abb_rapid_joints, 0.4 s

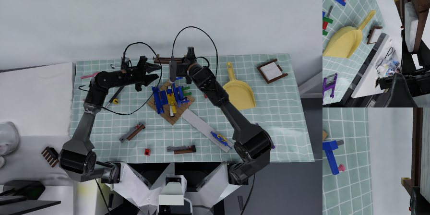R joints 34 100 -98 -16 46 -53, 445 -56 298, 69 22 -69, 71 -3 71, 10. L joints -13 89 -86 -53 56 -45, 370 57 354, 40 -77 -50, 50 -27 82, 36. Camera 0 -11 1062, 30 6 -95, 1 -100 -6
T_ROB_R: MoveAbsJ [33.5,99.7,-98.2,-16.1,46.2,-53.1], vmax, fine, tool0;
T_ROB_R: g_MoveTo 9.8;
T_ROB_L: MoveAbsJ [-13.2,88.5,-86.5,-52.8,55.8,-44.9], vmax, fine, tool0;
T_ROB_L: g_MoveTo 35.7;

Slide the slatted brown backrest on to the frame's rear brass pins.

T_ROB_R: MoveAbsJ [33.5,99.4,-98.1,-16.0,46.3,-52.9], vmax, fine, tool0;
T_ROB_R: g_MoveTo 0.0;
T_ROB_L: MoveAbsJ [-14.2,92.8,-90.4,-50.7,52.4,-61.4], vmax, fine, tool0;
T_ROB_L: g_MoveTo 36.8;
